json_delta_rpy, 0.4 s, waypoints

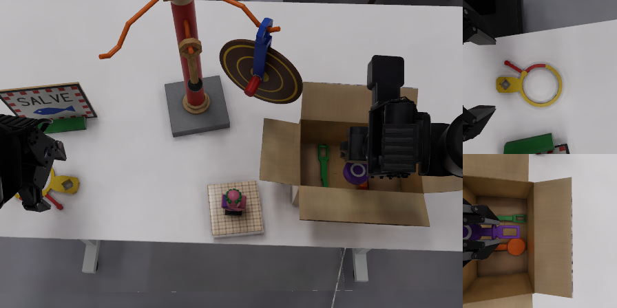R 480 -162 131, 31 0 -95, 2 -100 0, 24. L 398 392 70, 0 -1 -100, 100 -6 0, 90. Camera 137 33 861, 40 4 -91, 9 -100 0

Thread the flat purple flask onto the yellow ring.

{"right": {"position": {"x": 0.1, "y": 0.0, "z": 0.2}, "rotation": {"roll": 0.1, "pitch": 0.0, "yaw": 0.0}, "grip": 0.00}, "left": {"position": {"x": 1.2, "y": -0.2, "z": -30.2}, "rotation": {"roll": 0.9, "pitch": -0.6, "yaw": 0.0}}}
